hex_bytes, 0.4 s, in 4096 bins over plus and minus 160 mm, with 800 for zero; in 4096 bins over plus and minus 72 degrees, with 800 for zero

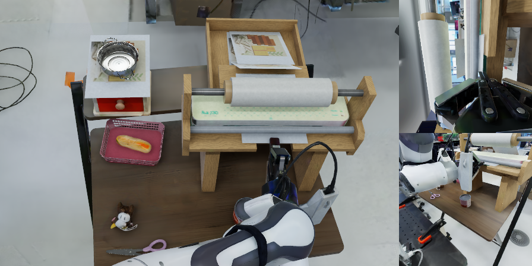R 221 860 531, 3 4 100, 0 100 -4, 2. Camera 1093, 5 84 54, 100 -6 0

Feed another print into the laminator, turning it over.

800800800800800800FF7
